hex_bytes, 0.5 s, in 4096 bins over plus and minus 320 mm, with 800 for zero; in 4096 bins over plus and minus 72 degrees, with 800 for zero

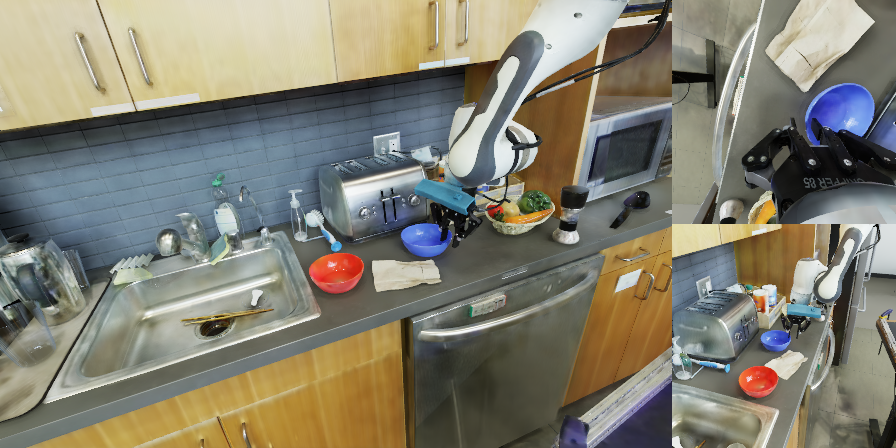R 250 436 759, -10 99 12, -61 -15 78, 34. Camera 493, -5 42 90, 99 12 0

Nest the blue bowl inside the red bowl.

7FE80580F8018037FFA69
